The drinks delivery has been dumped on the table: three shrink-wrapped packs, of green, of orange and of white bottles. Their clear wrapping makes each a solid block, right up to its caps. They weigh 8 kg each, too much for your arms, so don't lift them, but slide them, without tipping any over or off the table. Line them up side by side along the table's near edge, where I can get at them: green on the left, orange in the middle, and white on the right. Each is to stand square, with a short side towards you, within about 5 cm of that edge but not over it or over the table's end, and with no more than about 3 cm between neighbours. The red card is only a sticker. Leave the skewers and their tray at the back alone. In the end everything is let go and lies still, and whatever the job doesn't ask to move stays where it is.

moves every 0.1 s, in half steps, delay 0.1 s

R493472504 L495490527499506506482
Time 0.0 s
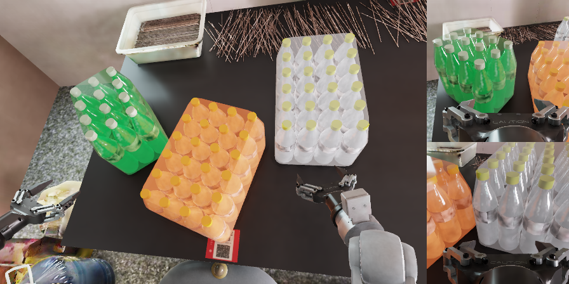C560 R534683318485559579598501518102e523623170 L374642305533557575592501460101e331571165

R485442507496500503500 L489482555498510511482
R484422511 L484474573499512515486
R492448510 L487486544500506510500
R476458513498500502485 L487490546500508510470
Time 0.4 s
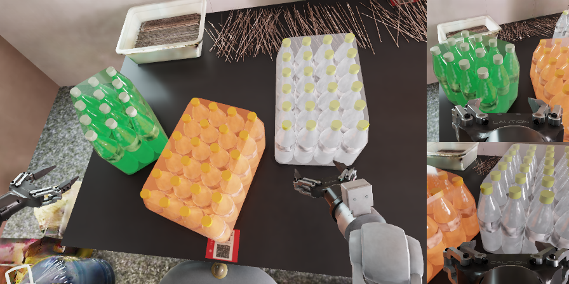C560 R532673319484560578598502518101e525623171 L372639315533560572589507454084e323574175

R462456516491502504485e523502522 L485496558496512511471e442478585
R451438529493502506488e619446524 L483490575497514515479e434468607
R467460519 L485498546498508511494
R461480510492498500477e623426534 L485498546500506510469
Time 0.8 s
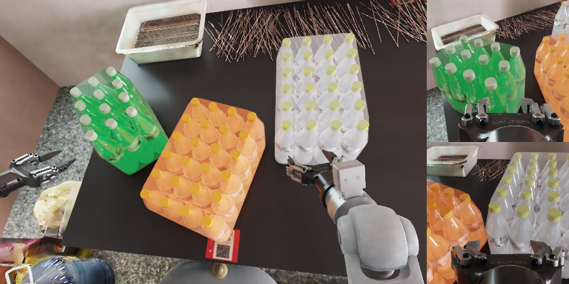C560 R526664323484563576599506515087e537619175 L370638325534564569584512447055e313570191

R444478518489500506478e625424560 L484500560498510513470
R436464525489498504484 L483496575497514515479e463456606
R459478517492498502495 L485500546496508509495e476460570
R455482519494498501475e545472562 L483498548498506511475
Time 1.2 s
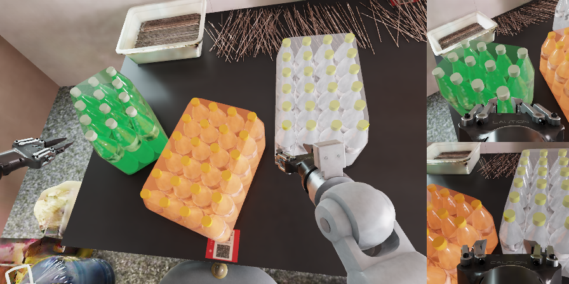C560 R517659326483568571599511513066e557607186 L368638337533568565578518441026e307565206

R446486523489502506476e548472584 L483502559497510513475
R435476532489500506483 L482498573499514515485
R460482523495500503495 L483498548500508508500
R456488523495500503474e513494565 L484498550498506511500
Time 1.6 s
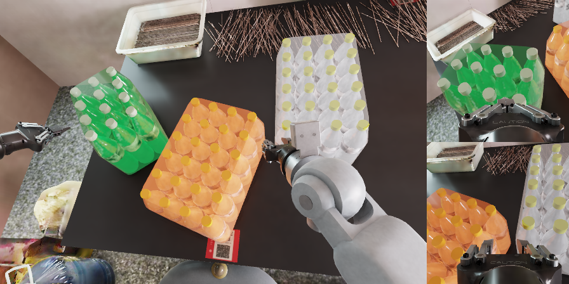C560 R506656330481572567598516511042e564603201 L365638347533572562572523435000e305559221

R442494526489502506475e511496585 L484500562497510513500
R438486535489500506482 L483498575497512515500
R460490525493500504495 L481500549498506511500
R458496523493502504482e492506561 L483500548500508510500
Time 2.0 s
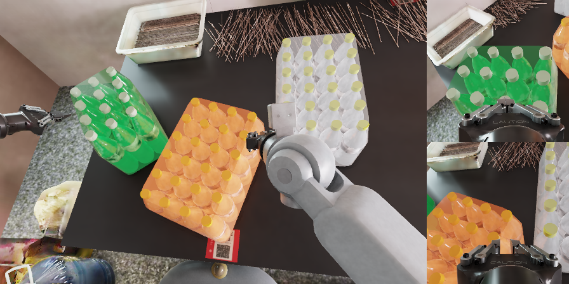C560 R496654335479576562597521509018e564605216 L363638359531576558565527429000e305553236

R446500527489504506482e485510575 L484502560498512513500
R434496534487502509490 L479500576497512515500
R460498525493502506500 L481502549498506511500
R458500525493502506500e487498558 L481502549498506511500
